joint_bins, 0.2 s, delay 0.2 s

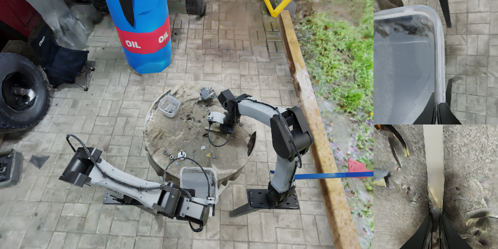R joints 28 112 76 -50 -6 -46, 312 -118 23, -1 12 -99, 96 -26 -4, 11. L joints -107 78 51 -46 -16 -11, -35 31 89, 18 -33 -93, -98 2 -20, 2. Camera -136 48 891, 48 2 -88, 3 -100 -1

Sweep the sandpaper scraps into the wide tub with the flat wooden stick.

128 120 117 131 128 134 0 118 150 139 136 125 116 0
